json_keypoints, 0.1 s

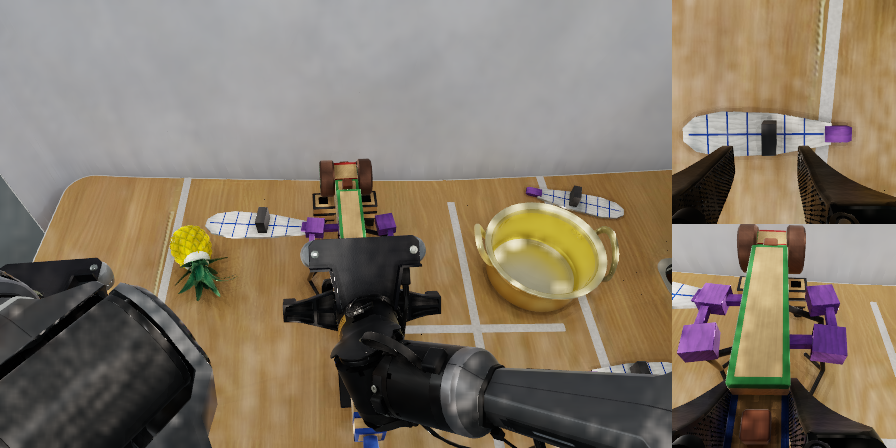R 270 20 119, 77 6 -64, 7 -100 -1, 31. L 193 343 67, 21 1 -98, 9 -100 1, 41. Camera -51 43 661, 60 0 -80, 0 -100 0
{"right": {"points": [177.8, 13.7, 195.3, 268.4, 46.0, 119.1, 271.8, -5.2, 118.8]}, "left": {"points": [167.5, 342.0, 184.3, 195.2, 312.7, 67.2, 189.9, 373.7, 66.7]}}

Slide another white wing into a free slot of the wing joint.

{"right": {"points": [177.7, 13.8, 195.3, 268.7, 39.7, 119.0, 271.4, 1.2, 118.8]}, "left": {"points": [167.9, 341.0, 182.7, 195.3, 311.6, 65.5, 189.8, 372.9, 65.0]}}
